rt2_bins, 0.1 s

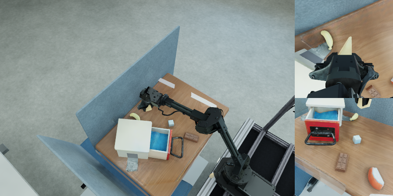R 461 25 112, 16 -11 -98, -33 -94 5, 31. Camera 96 428 967, 38 -42 -82, -75 -67 0

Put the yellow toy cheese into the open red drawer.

0 116 131 135 129 130 146 139
